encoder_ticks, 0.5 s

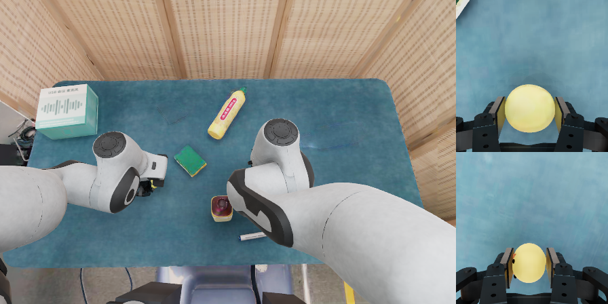R joints 14 12 4 -139 0 151 43, 466 -91 90, 0 2 -100, -93 -36 0, 31. L joints 23 14 -18 -150 14 163 36, 429 265 42, 0 0 -100, -100 -2 0, 45. Camera 242 -6 876, 35 3 -94, 8 -100 0
2210,2187,2094,464,2045,3771,2533,31,2307,2204,1842,343,2207,3898,2455,45

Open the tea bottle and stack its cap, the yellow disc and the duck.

2245,2225,2118,529,2028,3742,2563,0,2303,2208,1846,343,2215,3901,2448,66
